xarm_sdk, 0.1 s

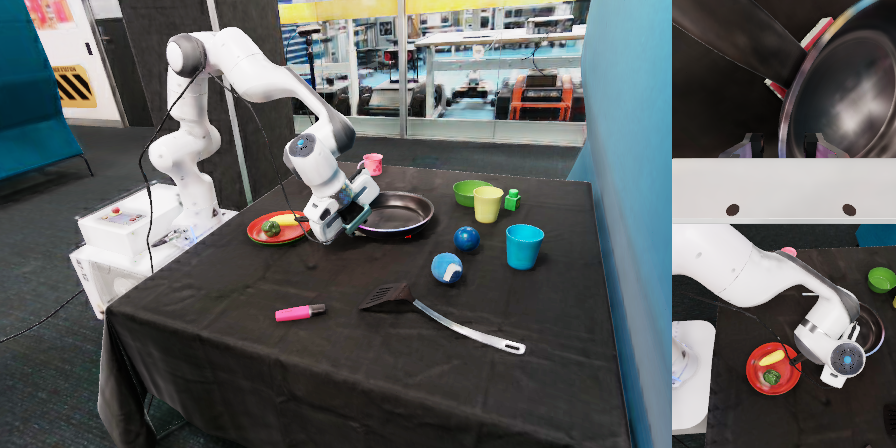R 606 -67 49, 23 39 -89, 44 78 45, 34. Camera 1009 -917 558, -42 78 -47, 90 44 -9
arm.set_servo_cartesian([606.0, -67.2, 48.8, 153.1, 0.2, 150.4])
arm.set_gripper_position(361)

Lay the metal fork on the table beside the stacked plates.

arm.set_servo_cartesian([593.3, -74.1, 89.7, 154.2, 0.4, 151.8])
arm.set_gripper_position(376)
